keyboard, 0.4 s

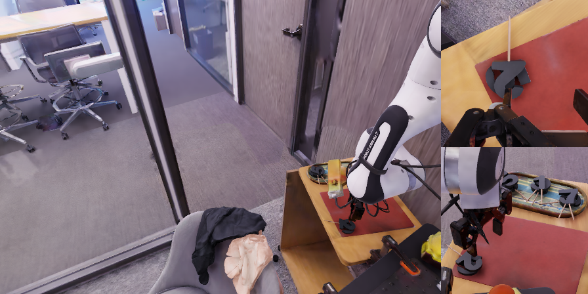R 376 792 558, -1 100 2, 30 -2 95, 71. Camera 839, -6 64 77, 100 10 0

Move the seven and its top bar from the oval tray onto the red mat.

> d28 r6 w57 q34 x1
